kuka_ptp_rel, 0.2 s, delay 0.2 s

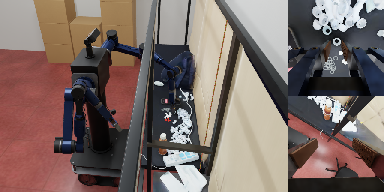R joints 87 -68 -147 87 141 -22, 237 -507 311, 55 0 -84, 47 -82 31, 75. L joints 0 93 -27 82 -71 143, 560 67 26, 14 -2 -99, -12 -99 0, 26. Camera 491 -1559 1264, -9 82 -56, 99 10 0

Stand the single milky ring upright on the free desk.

L: PTP_REL {A1 -0.02, A2 0.10, A3 0.00, A4 0.21, A5 0.02, A6 -0.11}
L: GRIP(16.5)
